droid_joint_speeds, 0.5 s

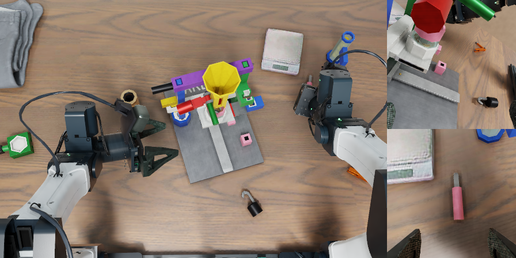R joints 2 95 43 4 7 15, 404 -260 74, 67 -10 -74, -25 -96 -9, 54. L joints 0 81 29 3 70 18, 266 95 150, 23 -94 -26, -81 -33 48, 90. Camera 22 38 925, 33 0 -95, 0 -100 0

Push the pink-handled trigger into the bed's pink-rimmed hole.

[-0.02, 0.11, -0.05, 0.25, 0.02, -0.08, 0.40, 0.00, 0.00, 0.00, -0.01, 0.01, 0.01, 0.00]
